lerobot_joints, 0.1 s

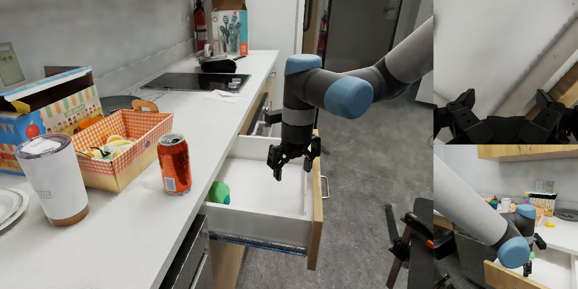R joints -210 -74 122 -138 -90 5, 484 -127 -49, 0 -1 -100, -57 -82 0, 85. Camera 291 492 381, 51 -72 -47, -83 -55 -5
{"j1.pos": -210.2, "j2.pos": -73.8, "j3.pos": 121.7, "j4.pos": -138.1, "j5.pos": -90.1, "j6.pos": 4.6, "grip.pos": 100}

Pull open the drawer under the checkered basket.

{"j1.pos": -211.8, "j2.pos": -75.3, "j3.pos": 123.9, "j4.pos": -138.8, "j5.pos": -90.1, "j6.pos": 3.0, "grip.pos": 100}
